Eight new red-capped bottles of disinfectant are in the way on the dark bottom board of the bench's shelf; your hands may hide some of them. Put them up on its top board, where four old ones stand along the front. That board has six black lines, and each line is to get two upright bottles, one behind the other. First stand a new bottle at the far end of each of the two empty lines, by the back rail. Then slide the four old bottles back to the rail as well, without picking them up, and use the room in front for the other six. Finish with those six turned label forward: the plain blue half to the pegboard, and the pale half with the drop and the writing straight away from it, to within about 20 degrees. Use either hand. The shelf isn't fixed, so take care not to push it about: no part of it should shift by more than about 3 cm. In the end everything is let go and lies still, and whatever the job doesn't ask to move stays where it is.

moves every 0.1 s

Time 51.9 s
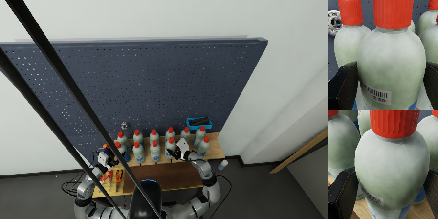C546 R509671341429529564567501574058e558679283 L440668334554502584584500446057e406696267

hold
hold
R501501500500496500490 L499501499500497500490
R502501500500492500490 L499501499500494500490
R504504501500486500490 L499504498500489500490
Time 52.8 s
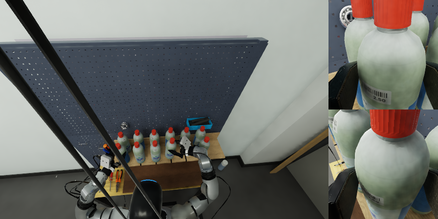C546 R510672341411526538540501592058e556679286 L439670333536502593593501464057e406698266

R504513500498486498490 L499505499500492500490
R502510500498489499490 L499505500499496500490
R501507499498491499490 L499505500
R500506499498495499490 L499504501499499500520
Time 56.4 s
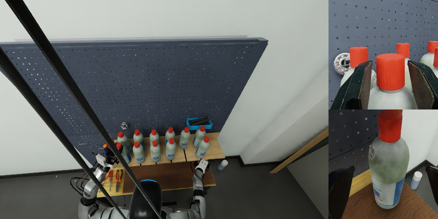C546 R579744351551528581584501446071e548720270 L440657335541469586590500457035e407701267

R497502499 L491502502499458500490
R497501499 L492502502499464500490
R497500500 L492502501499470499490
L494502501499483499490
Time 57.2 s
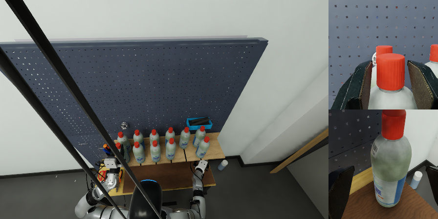C546 R578744351550529581585500447071e548720270 L439657335500469595600500500034e406693270

L496501502
L497501501
L498502501
L498502501
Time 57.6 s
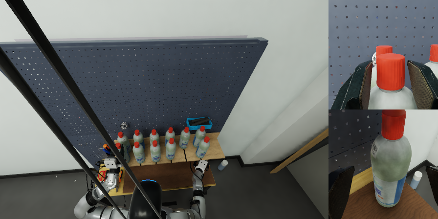C546 R578744351551529581585500447071e548720270 L439657335500469595600501500034e405692270

L498501501
L499501501
R505500508 L499501501499499500529
R510500516 L499501501499500501529
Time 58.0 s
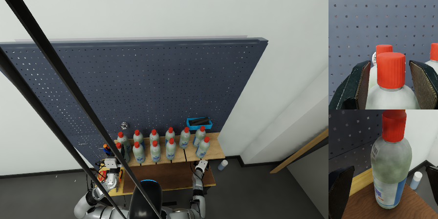C546 R579744353551529581585500447071e548720272 L439658335500471596600502501047e405692270

R517501524 L499500500500500500523
R520503527 L500495498502500499506
R518505522 L501494493506505498500
R514508513 L502494488510509499500
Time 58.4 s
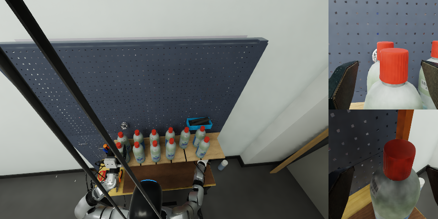C546 R585743362551528582585501447071e546715284 L438659335502469595600499498062e406696268

R508507505498500499460 L500502479512515501500
R503505501499500499460 L499507472513519502500
R499502501500500499460 L496524464505520504500
R498501501500500500460 L497536460499520508500
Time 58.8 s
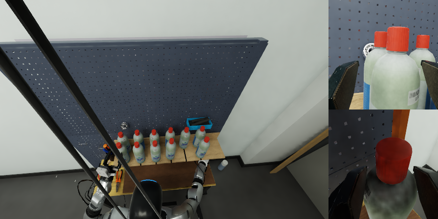C546 R587744363552528581584500446046e545713287 L435667326521463590597496476062e412712254

R498501501499499500460 L497543453490518510500
R498500502499499500460 L496542448484517511500
R498500502 L495531452480515511500
L496520457481514509500
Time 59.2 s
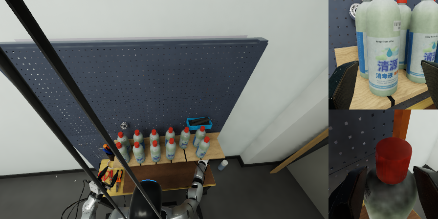C546 R586744363552528581584499446046e545713287 L431681310541486590591501459062e421711232

R499497500 L498508470485510507500
R499493500 L498504478488506505500
R499490500 L499500489493503502500
R500487501 L501500495497501500500
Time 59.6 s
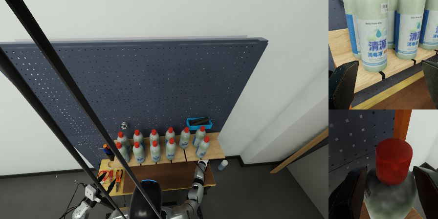C546 R586744362551531580585498447046e546714286 L430683303548500588588501452062e422704226

R501488502 L502500498
R502488503503500500490 L502501498
R503488503504501499490 L502501499
R503488503504501499490 L501502499
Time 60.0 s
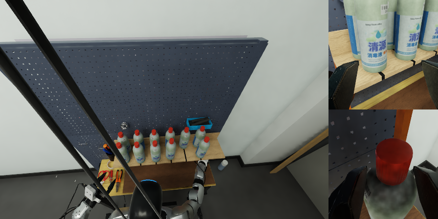C546 R585744362550533580585499447046e546714285 L430683303548499588588500452062e422704226

R503488503504501499490 L501502499
R503488504504500499490
R503488504504500499490
R503489503504501499490
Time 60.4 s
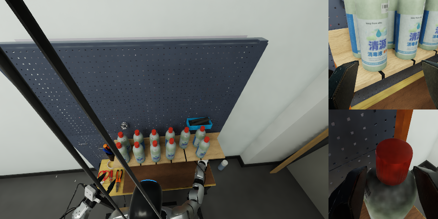C546 R585744362550532580585499447046e546714285 L430683303547500588588500453062e422704226

R503490502504501499490
R502492502503501499490
R500495502
R500498501
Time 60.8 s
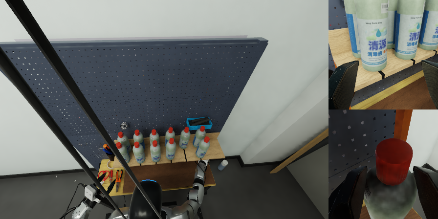C546 R586742363551530581585500447046e546714285 L430683303547500588588500453062e422704226

hold
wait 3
R499500499500498500490
R498501498500496500490
R496501495500493500490
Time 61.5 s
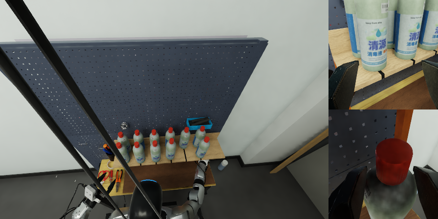C546 R586741362549529582586500449046e547714284 L430683303547500588588500453062e422704226

R495502493499491501490
R492502490499489501490
R490501490500488501490
R487500487500486501490
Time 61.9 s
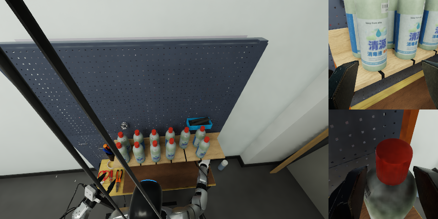C546 R583742359538529588592498461046e550715277 L430683303547500588588500453062e422704226

R487499485501485502490
R485499481501483502490
R483498479501483502490
R481496476501482502490
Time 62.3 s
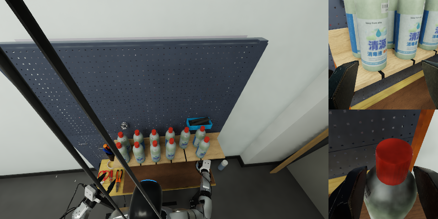C546 R577743352518531593598499481046e554715268 L430683303547500588588500453062e422704226

R480494475502481502490
R480493475502482502490
R482493475502484502490
R486493478502488502490
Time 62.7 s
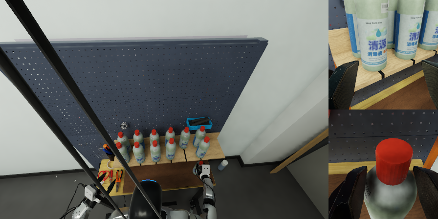C546 R569743343496531595600500504046e557713259 L430683303547500588588500453062e422704226

R490494481502490502490
R495495486502494502490
R498496489502496502490
R502497493
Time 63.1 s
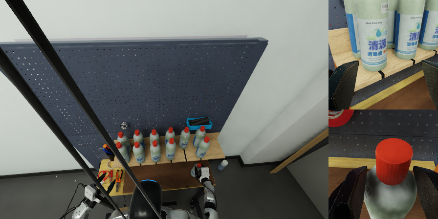C546 R565741339486529595599500514046e557712255 L430683303547500588588500453062e422704226

R505498495
R507498496
R507499496500503502490
R507500496499503502490
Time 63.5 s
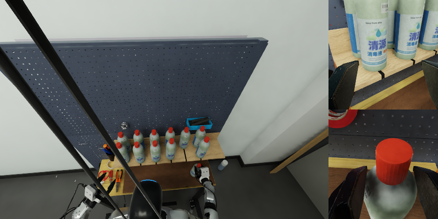C546 R564741339485529595599500515046e557712255 L430683303547500588588500453062e422704226

R508500497499503502490
R506501497
R504501498
R503501499
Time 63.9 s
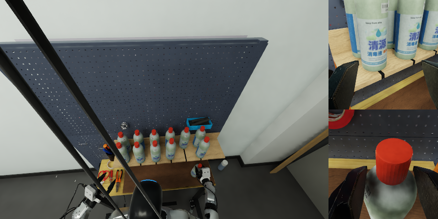C546 R566741338486529595599502514046e558711254 L430683303547500588588500453062e422704226

R502501500
hold
hold
hold
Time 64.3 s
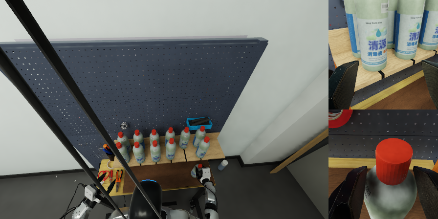C546 R566741338487529595599502513046e558711254 L430683303547500588588500453062e422704226

hold
R501502499
R502505498
R501507498
R499507499
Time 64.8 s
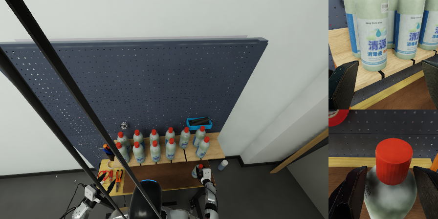C546 R567742338488529595599502512046e557712254 L430683303547500588588500453062e422704226

R497506500
R496505500
R496504499500499500523
R496503499500499500523
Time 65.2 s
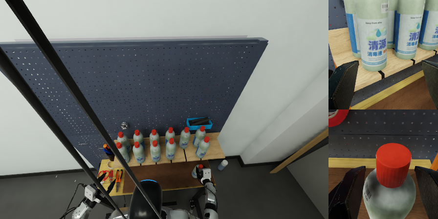C546 R567741339488527596599501512056e557712254 L430683303547500588588500453062e422704226

R496504499499499500518
R497512496496499501500
R499511488496500501500
R501509481
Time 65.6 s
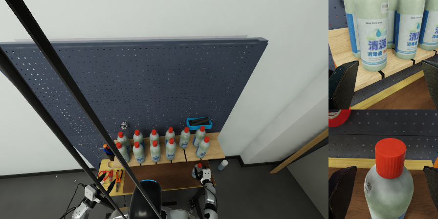C546 R567743336487529595599502513067e556713253 L430683303547500588588500453062e422704226

R501506479501506500516
R502501483506511499516
R498505489511522499509
R495509493513531497500
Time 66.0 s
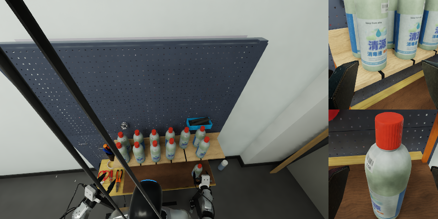C546 R567746331506522597600502493081e551717247 L430683303547500588588500453062e422704226

R487512494514537496500
R483514493512540494500
R480512492510536494500
R480511490508532494500
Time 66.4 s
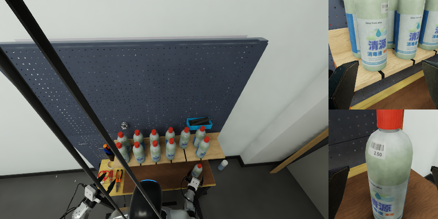C546 R562751328557505582582502443081e535729248 L430683303547500588588500453062e422704226

R483510490504522495500
R485507492503515495500
R489504496501506497500
R490504499
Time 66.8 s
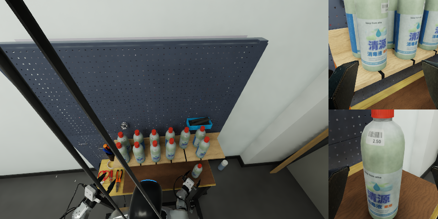C546 R560752326568500573573501432081e528732252 L430683303547500588588500453062e422704226

R492502500
R491502501
R491502501
R491502501
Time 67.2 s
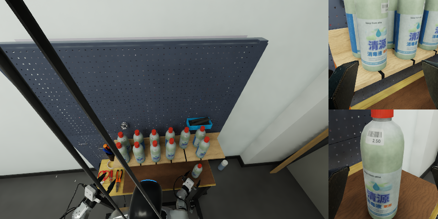C546 R560752326568500573573500432081e528732252 L430683303547500588588500453062e422704226

R493502501
R496501500
R498501500
hold
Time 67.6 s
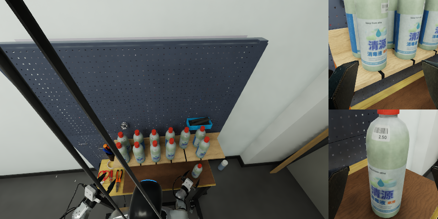C546 R558753326567501574574500433081e528732252 L430683303547500588588500453062e422704226

hold
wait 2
R506500509
R512500518
R522501526
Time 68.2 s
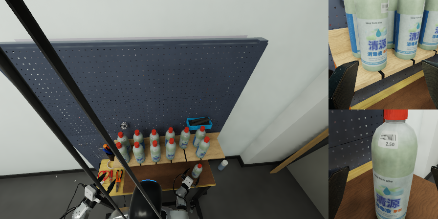C546 R560752331566500575575501434081e529732256 L430683303547500588588500453062e422704226

R529503528
R527504522
R522505514
R514503505499502500460
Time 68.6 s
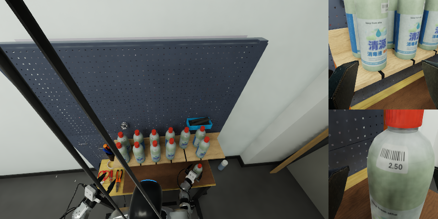C546 R567753339566501575575500434075e531731265 L430683303547500588588500453062e422704226

R509501501499502500460
R505499500500501500460
R503500501500500500460
R503500501500500500460
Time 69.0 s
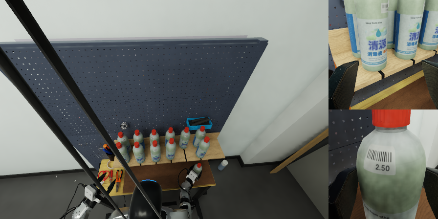C546 R568753339567500574574500433059e531731265 L430683303547500588588500453062e422704226

R503500501500500500460
R504493497500501500490
R505486494500502500490
R508468487500505499490
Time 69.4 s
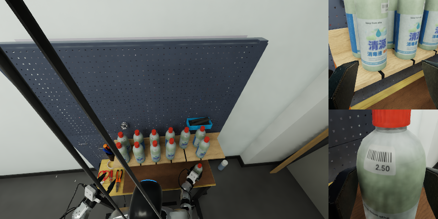C546 R569752336568504573573498432059e533730262 L430683303547500588588500453062e422704226

R510452483502507498490
R510428480504506498490
R509413480506504499490
R511404479505502499490
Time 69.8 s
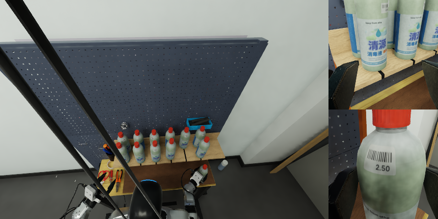C546 R573733328573506568568495427059e540727252 L430683303547500588588500453062e422704226

R509402481504499499490
R504403489503492499490e531479508
R499407495503487499490e533474521
R495414498503482498490
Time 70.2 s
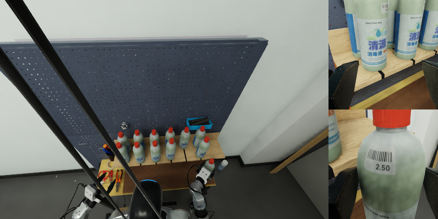C546 R574702326564506576577495436059e551719253 L430683303547500588588500453062e422704226

R492420497502480498490
R489433495502478499490
R488441494503478500490
R485448494504477501490
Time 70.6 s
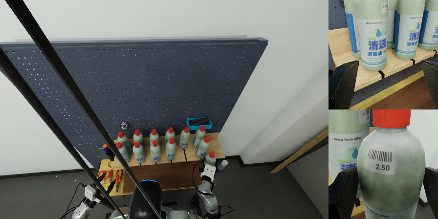C546 R568680326537506593593490464059e562704256 L430683303547500588588500453062e422704226

R481448495507475502490
R474454500509474505490
R469459504511473507490
R465467511510477508490
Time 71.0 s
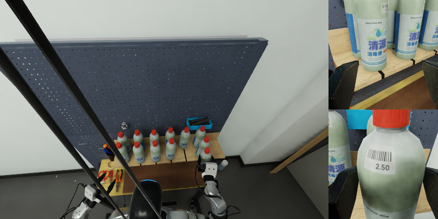C546 R557670328507502600600495493059e564698258 L430683303547500588588500453062e422704226

R464473516509480508490
R464482524506487507490
R465486529505492506490
R470495531502499504490
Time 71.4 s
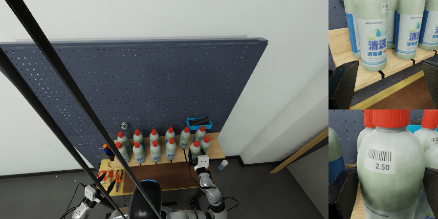C546 R543667337490500599599499510059e564693264 L430683303547500588588500453062e422704226

R475502531500503503490
R484504524499505502490
R491503517500505503490
R499497509502504503490
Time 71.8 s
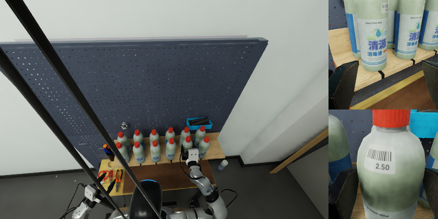C546 R536673345492506600600499508058e564688268 L430683303547500588588500453062e422704226

R503489504505503503490
R505486501505503502490
R506485500505503502490
R506486500505502502490
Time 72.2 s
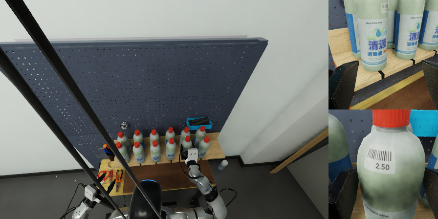C546 R535673345493506600600500507058e564687269 L430683303547500588588500453062e422704226

R506485500505502502490
R505486500505502502490
R505488500504502501490
R502490500504501501490
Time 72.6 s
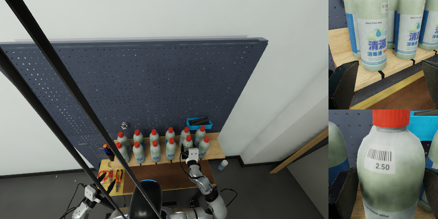C546 R536671345494503600600500506058e564687269 L430683303547500588588500453062e422704226

R501494500
R500497500
hold
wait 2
R500501499500497500490
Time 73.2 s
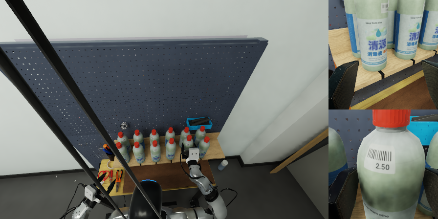C546 R536670345494501600600501506058e564687269 L430683303547500588588500453062e422704226

R500501499500493500490
R501504499499488500490
R501505499499484500490
R501506498500482500490
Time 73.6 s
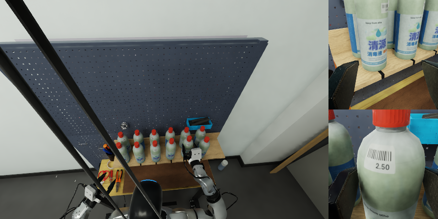C546 R536671345479502598598502521058e564690267 L430683303547500588588500453062e422704226

R501506498500483499490e499513499
R500506498500485499490e499510501
R499506498500487499490
R498505499500490500490
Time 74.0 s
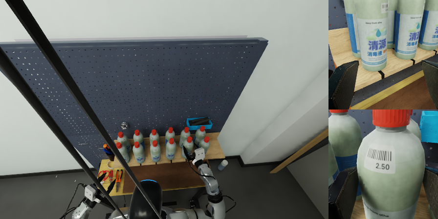C546 R537673345463501593593501537058e564694267 L430683303547500588588500453062e422704226

R498505499500492500490
R498503499499495501490
R497503499499497501490
R497503499499498501519
